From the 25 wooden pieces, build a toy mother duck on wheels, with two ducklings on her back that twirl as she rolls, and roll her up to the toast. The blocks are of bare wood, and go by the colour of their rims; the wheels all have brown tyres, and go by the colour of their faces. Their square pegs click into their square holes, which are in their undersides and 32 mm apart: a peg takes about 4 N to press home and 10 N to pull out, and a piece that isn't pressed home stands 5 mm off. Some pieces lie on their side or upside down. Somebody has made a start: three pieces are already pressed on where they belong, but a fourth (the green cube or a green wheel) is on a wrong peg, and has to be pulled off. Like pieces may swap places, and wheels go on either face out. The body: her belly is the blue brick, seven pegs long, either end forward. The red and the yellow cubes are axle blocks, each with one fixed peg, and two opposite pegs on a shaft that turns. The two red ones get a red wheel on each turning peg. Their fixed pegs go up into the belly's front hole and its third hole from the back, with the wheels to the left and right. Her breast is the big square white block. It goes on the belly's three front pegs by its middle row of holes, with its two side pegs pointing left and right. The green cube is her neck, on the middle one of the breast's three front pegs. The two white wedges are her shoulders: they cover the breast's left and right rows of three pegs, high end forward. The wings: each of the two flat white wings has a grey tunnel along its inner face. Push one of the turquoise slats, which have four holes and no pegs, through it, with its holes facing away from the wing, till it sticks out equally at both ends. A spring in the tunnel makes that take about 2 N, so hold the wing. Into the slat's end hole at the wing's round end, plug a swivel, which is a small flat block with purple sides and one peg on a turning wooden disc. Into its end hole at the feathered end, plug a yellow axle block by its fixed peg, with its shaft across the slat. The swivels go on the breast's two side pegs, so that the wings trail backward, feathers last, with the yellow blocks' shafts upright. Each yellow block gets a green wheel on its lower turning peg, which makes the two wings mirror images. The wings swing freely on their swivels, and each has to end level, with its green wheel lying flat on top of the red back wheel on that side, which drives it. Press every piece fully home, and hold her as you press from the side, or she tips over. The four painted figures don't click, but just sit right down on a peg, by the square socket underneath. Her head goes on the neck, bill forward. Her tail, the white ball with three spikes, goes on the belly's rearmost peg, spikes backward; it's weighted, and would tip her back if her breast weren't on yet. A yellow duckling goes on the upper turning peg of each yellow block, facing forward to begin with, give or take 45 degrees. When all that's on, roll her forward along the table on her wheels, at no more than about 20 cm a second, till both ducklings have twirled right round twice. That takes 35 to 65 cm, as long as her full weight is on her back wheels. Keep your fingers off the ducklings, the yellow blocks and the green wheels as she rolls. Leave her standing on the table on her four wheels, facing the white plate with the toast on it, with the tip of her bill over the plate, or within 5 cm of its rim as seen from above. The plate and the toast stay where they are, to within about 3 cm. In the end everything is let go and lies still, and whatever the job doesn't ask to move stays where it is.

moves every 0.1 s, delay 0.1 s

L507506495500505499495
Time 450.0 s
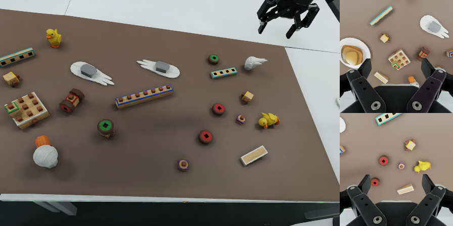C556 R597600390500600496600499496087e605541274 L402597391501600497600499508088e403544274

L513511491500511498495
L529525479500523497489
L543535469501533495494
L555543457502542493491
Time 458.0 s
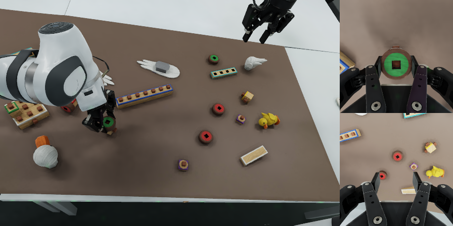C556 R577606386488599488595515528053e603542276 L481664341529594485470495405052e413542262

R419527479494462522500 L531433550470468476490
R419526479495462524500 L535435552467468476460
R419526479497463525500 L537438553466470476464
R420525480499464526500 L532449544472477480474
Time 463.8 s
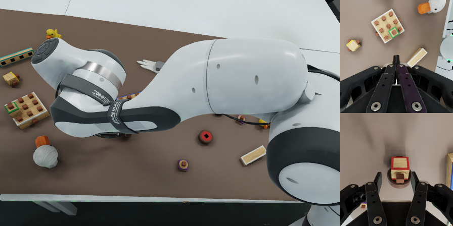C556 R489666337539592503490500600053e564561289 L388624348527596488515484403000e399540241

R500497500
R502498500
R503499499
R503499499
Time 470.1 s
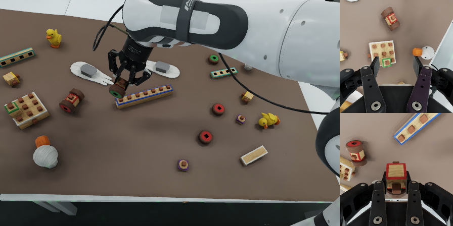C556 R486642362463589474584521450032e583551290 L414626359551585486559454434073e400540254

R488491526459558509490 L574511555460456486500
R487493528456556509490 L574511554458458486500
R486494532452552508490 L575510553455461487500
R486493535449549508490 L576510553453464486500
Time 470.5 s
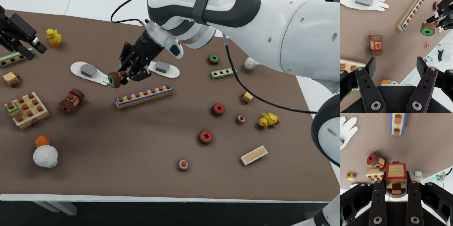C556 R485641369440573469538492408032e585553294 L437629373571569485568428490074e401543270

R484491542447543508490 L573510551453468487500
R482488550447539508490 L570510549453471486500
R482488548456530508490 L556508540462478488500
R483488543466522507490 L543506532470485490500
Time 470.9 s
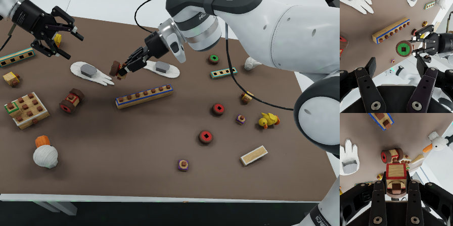C556 R483642379423554466497445417032e586559302 L458631385584552484553428545074e404548284

R484488529480512507490 L528504521481492493500
R486486518489506506490 L520502513489496495500
R487485511495502506490 L519503507494499496500
R489484507498501506490 L521505504496500497500
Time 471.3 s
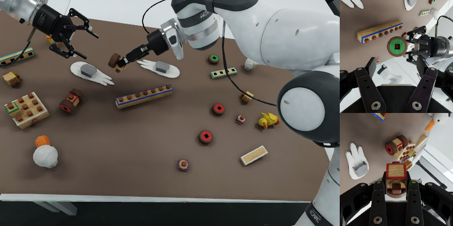C556 R482643385419548466489432428032e586564308 L465633389587546484547433558074e406552290

R490485506499500506490 L521506504497500497500
R490486506499500506490 L519508505497499498500
R492490505499500504490 L513508506497499498500
R495496505 L508506506498499498500
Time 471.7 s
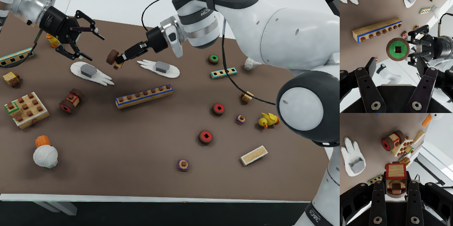C556 R480639386417544466492430429032e585565308 L470634388587546483547433558074e407552291

R497500503 L505505506498499498500
R498502501 L505504506498499498500
L505504506498499497500
L505504506498499497500
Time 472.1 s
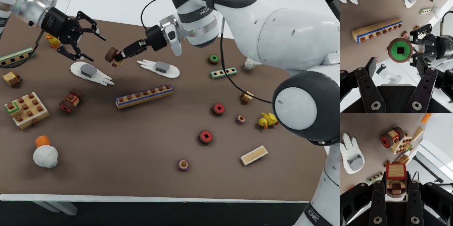C556 R479639387417544466492430429032e585566309 L470634388587546483547433558074e407552291

L504504506498499498500
L502503505
L500500505
L499497504
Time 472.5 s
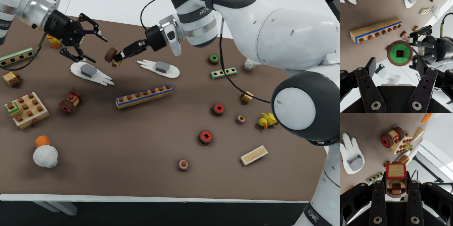C556 R479639387417544466492430429032e584566309 L471636389588544483545433559074e407553292

L499497503
L499497501
hold
L500500498
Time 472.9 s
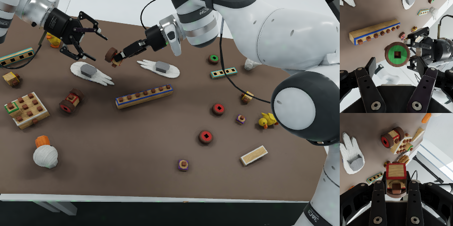C556 R479639387417544466492430429032e584566309 L471635390588544483545433560074e407553293

L500500497
L500500497
L500500498
L500500498
L500500498
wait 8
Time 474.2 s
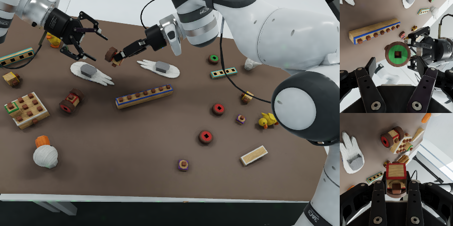C556 R479639387417544466492430429032e585566309 L471635390588544483545433560074e407553293

hold
hold
hold
hold
hold
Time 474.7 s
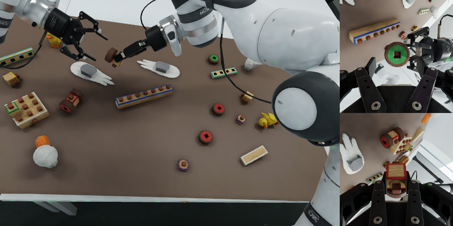C556 R479639386417544466492430429032e585566309 L471635390588544483545433560074e407553293

hold
L505503498
L510505497
L515507496
L518508497
L516508499
L515508501
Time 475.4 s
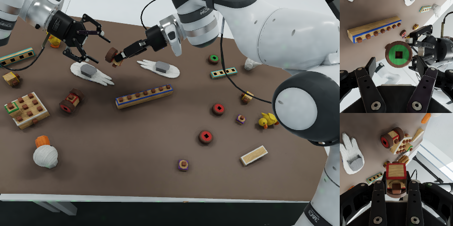C556 R480639387417544466492430429032e585566309 L474636388588544481546434559074e408553293

L514507502
L513506502
L514505503501497499500
L513505503501497499500
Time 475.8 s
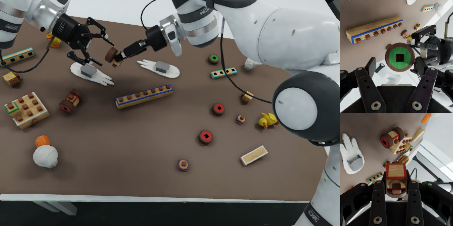C556 R480639387417544466492430429032e585566309 L477638387588544480546434559074e408554294

L512505503501497499500
L510504504501497500500
L508503504501497500500
L507502504502497500500
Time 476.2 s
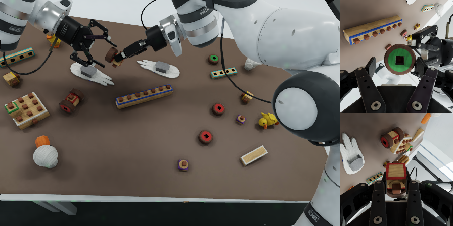C556 R480639387417544466492430429032e585566309 L479639387588544480546434560074e409554294

L506502504501497500500
L506502504501497500500
L506502504501497500500
L505501503501498500460
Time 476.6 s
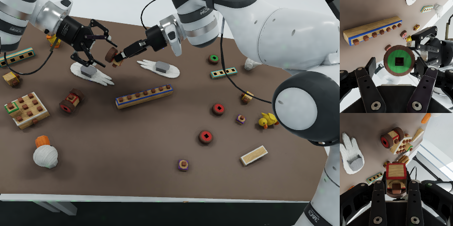C556 R480639387417544466492430429032e585566309 L479639388588544482545434560074e409554294

L503500501501499500460
L501499500501500499460
L499499500501500499460
L499500499501500500460
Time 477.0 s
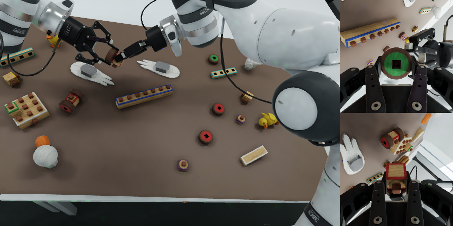C556 R480639386417544466492430429032e585566309 L480639388588544483544434560052e409554294

L499500499501500500460
L499500499501500500460
hold
hold
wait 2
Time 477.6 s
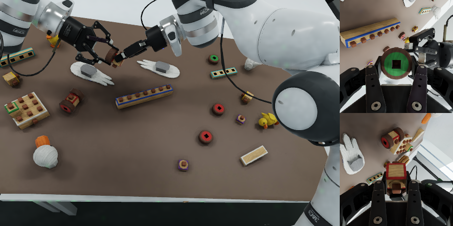C556 R480639387417544466492430429032e585566309 L480639388588544483544434560052e409554294

hold
hold
hold
hold
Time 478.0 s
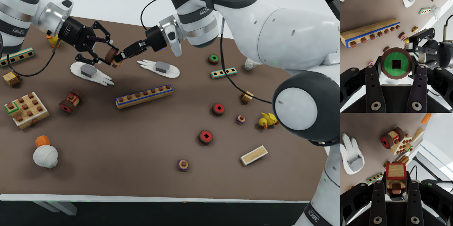C556 R479639386417544466492430429032e585566309 L480639388588544483544433560052e409554294

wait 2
R506502498500499499490 L498499500
R511505495 L497499501
R516508492500498498490 L493499503
R521511490500497497490 L490498505500499500490
R522511490500497497490 L490498505
R521511490499497497490 L486497508
R520510491499497497490 L482496511501498501490
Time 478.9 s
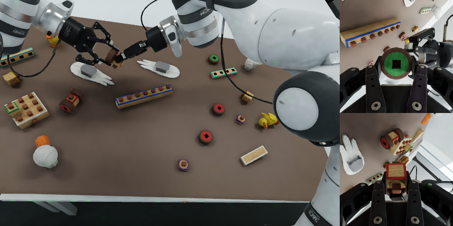C556 R480639386417544466492430429032e585565309 L481639388588544483544433560052e409554293

R520510491499497497490 L482496511
R520510491499497497490 L479495513
R520510491499497497490 L477495514501498501490
R520510491499497497490 L475494515502497501490
R520510491499497497490 L473494517502497501490
R520510491499497497490 L470494518502497501490
R520511491499497497490 L469494519502496502490
R519510491499497497490 L471494517501497501490
R514507490500497498490 L484495510
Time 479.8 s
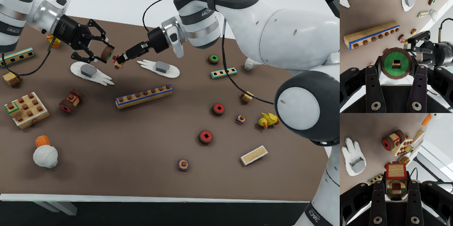C556 R483641386417545466492430429032e586565309 L474639391589544488542432560052e408553293

R508503491500497498490 L495496504
R503501493 L500496502
R500500496 L500496502
L500497502
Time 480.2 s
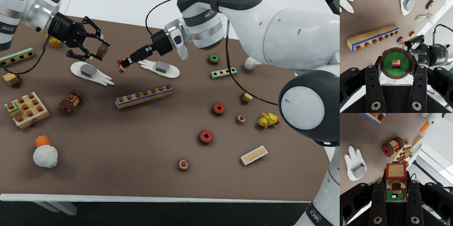C556 R485641384419546463493430429032e587564308 L473638392589544488542432560052e407553293

R498501501 L499498502
R498502501 L498501502
R498502501 L498503501
R498502501 L498504501
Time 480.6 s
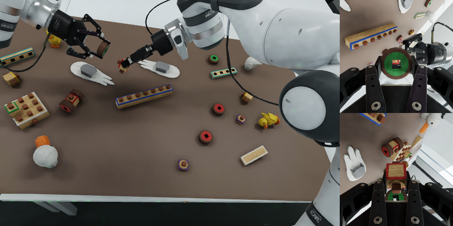C556 R485641383419546463493430429032e587564308 L473637392589544487543432559052e407553293

R498502502 L498504502
R499501502 L499503502
R499501502 L500502501
R499501503
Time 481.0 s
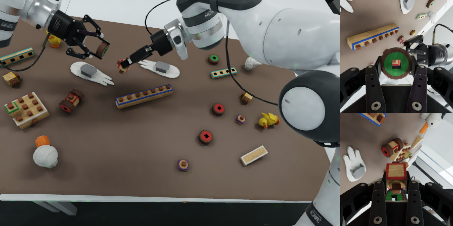C556 R485642383419546463492430429032e586564308 L473638393588545486543433560052e408554294

R499501502
R499501502
R498501502
R498501502
R498501502
R498501502
R499501502
R499500502
R499500503
R499500503
R499500502
R503501500 L496498501
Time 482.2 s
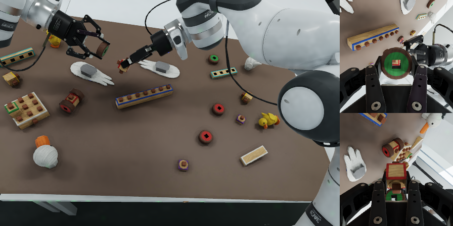C556 R485642384419546463492430429032e586564308 L473638393588545486543433560052e408554294

R507501497 L493498502
R510502496 L490497503
R509501495 L491497503
R510501493 L490497503
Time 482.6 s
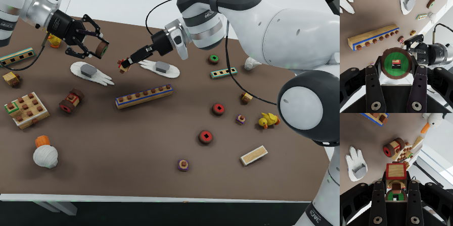C556 R486642384419546464492430429032e586564308 L471638393588545486543433560052e407554294

R512501491 L490498503
R514501489 L489498504
R515501488 L489498504
R514499488 L491498504
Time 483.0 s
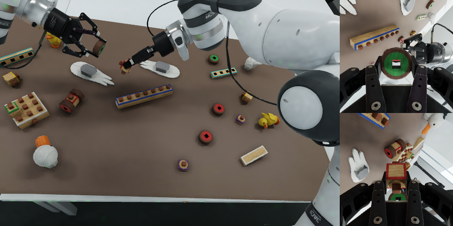C556 R487644384419547464491430429032e586564308 L469637394588545486543433560052e407554294

R512497489 L494499503
R510495489 L496500502
R509494489 L498501502
R509494489 L498501502
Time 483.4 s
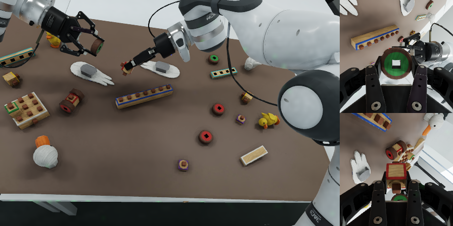C556 R488645384419547464491430430032e587564308 L468637394588545486543433560052e406554294

R509494489 L498501502
R509494489 L498501502
R506495491 L498501502
R503497493 L499501502
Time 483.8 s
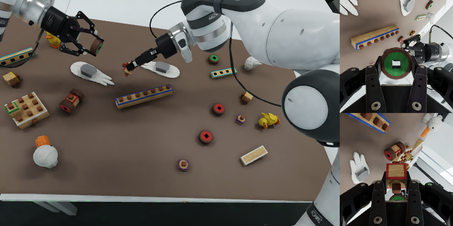C556 R490644382419547463492430429032e588562307 L467636394588545487543433560052e406554295

R500498496 L500501502
R498500499
R497500502
R497501503
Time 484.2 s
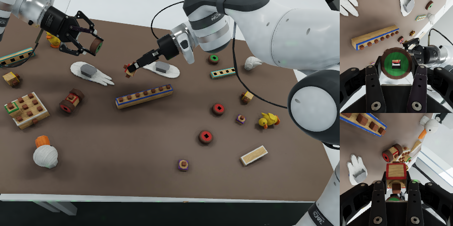C556 R491643380420547463492430429032e588561305 L467637395588545486543433560052e406554295

R498501504
R498501504
R498501504
R497501504
R497501503
R497501503
R498501503
R498502503
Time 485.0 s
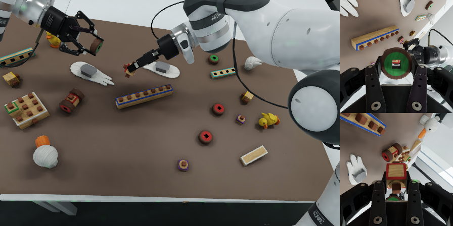C556 R491643381419546463492430429032e588561306 L467637395588545486543433560052e406555295

R498502503
R498501503
R499500503
R499500503
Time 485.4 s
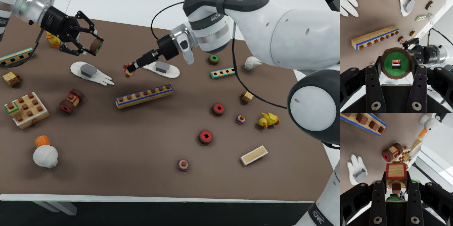C556 R491643381419546463492430429032e588561306 L467637395588545486543433560052e406555295

hold
hold
hold
hold
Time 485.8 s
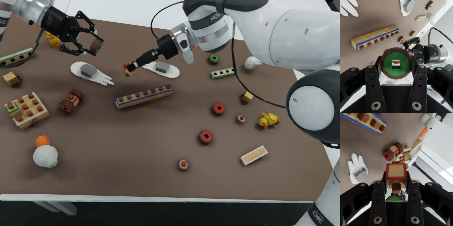C556 R490643382419546464492430429032e588562306 L467637395588545486543433560052e406555295

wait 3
L495504499507504502490
L489508498513507504490
L477517498529516509490
L467524499542523512490
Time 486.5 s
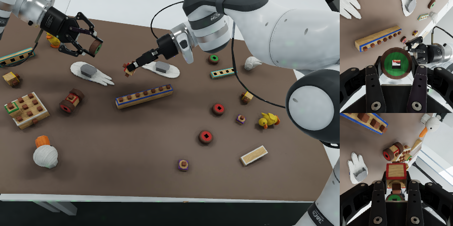C556 R490643382419546464492430429032e588562306 L465639394585550484550429550052e406554295

L458529499551531515490
L453531497554536517490
L451533493553541518490
L451533491552545519490
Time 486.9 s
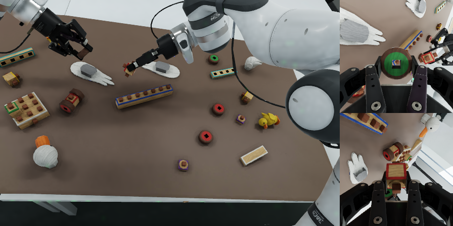C556 R490643382419546464492430429032e588562306 L452649395569571488570430490052e406553293

L452534489548549520490
L453534489545552522490
L455534488540555523490
L456533488536557524490
